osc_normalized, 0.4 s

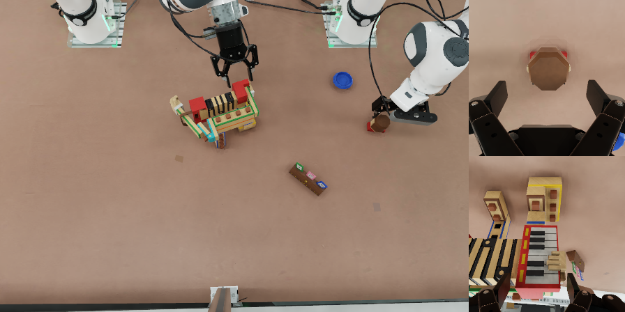R 358 55 202, 65 22 -73, -32 95 0, 70. L 427 561 94, 0 1 -100, -15 -99 -1, 88. Camera 885 16 1050, -32 2 -95, 1 100 2

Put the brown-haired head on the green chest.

[-0.076, -0.033, 0.084, 0.000, 0.000, 0.000, -0.57, 0.008, 0.000, -0.107, 0.000, 0.000, 0.000, -1.00]
